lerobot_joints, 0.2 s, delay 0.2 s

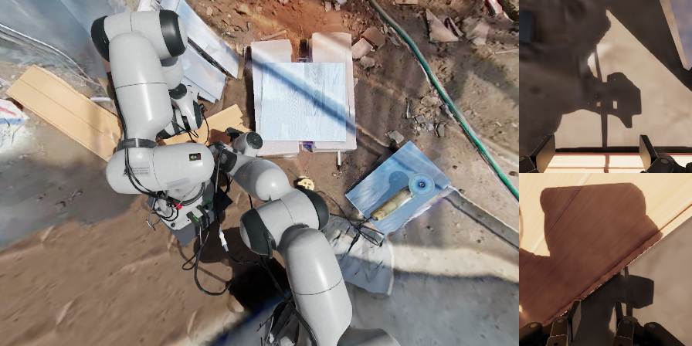R joints 64 78 11 -74 42 161 -9, 190 398 33, -25 38 -89, 50 -74 -45, 40. L joints 55 61 -1 -135 -8 207 -12, 222 658 24, 6 18 -98, 96 -26 1, 90. Camera 63 17 1199, 17 17 -97, 72 -69 0
{"right_j1.pos": 63.7, "right_j2.pos": 77.8, "right_j3.pos": 11.1, "right_j4.pos": -73.9, "right_j5.pos": 41.8, "right_j6.pos": 161.0, "right_j7.pos": -8.7, "right_grip.pos": 45, "left_j1.pos": 55.2, "left_j2.pos": 61.2, "left_j3.pos": -0.5, "left_j4.pos": -135.5, "left_j5.pos": -8.4, "left_j6.pos": 206.6, "left_j7.pos": -12.3, "left_grip.pos": 100}

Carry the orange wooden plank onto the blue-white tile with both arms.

{"right_j1.pos": 63.7, "right_j2.pos": 77.8, "right_j3.pos": 11.0, "right_j4.pos": -73.6, "right_j5.pos": 41.0, "right_j6.pos": 160.3, "right_j7.pos": -7.7, "right_grip.pos": 45, "left_j1.pos": 54.1, "left_j2.pos": 62.9, "left_j3.pos": -0.3, "left_j4.pos": -133.8, "left_j5.pos": -10.2, "left_j6.pos": 206.6, "left_j7.pos": -11.7, "left_grip.pos": 100}
